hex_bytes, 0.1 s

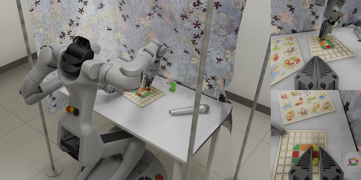R 77 1209 1815, -19 96 20, 73 0 69, 27. L -86 1215 1760, 67 61 42, 53 0 -85, 0. Camera 1234, 0 56 83, 100 0 0

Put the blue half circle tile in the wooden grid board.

808804776800800800C7781C7FC7FC80881480DFFF
